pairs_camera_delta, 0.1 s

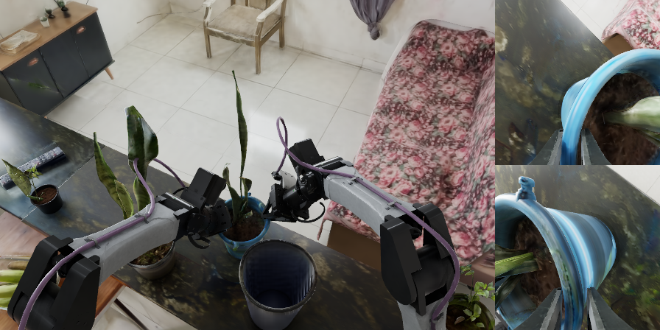R 52 125 919, -59 47 66, 81 32 49, 17. L -74 142 909, 21 21 95, 93 -34 -14, 12. Camera 894, -2 -66 -75

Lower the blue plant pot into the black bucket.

R: position x=+2 y=-23 z=-20 rotation rx=+0.8 ry=+0.3 rz=+0.7 grip=-17 | L: position x=+1 y=-22 z=-20 rotation rx=+1.2 ry=+1.0 rz=-0.3 grip=-12
